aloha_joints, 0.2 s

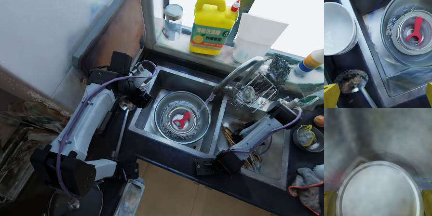R joints -53 158 36 86 25 17, 167 -562 37, 11 -83 -54, -99 -14 1, 87. L joints -17 84 74 -59 12 26, 306 102 373, 28 -30 -91, -71 -70 1, 94. Camera -6 16 969, 37 -1 -93, -6 -100 -1
[-0.300, 1.466, 1.300, -1.030, 0.202, 0.453, 1.00, -0.919, 2.754, 0.623, 1.495, 0.430, 0.289, 0.93]

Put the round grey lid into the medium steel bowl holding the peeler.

[-0.300, 1.466, 1.300, -1.030, 0.202, 0.453, 1.00, -0.914, 2.744, 0.624, 1.515, 0.457, 0.290, 0.88]
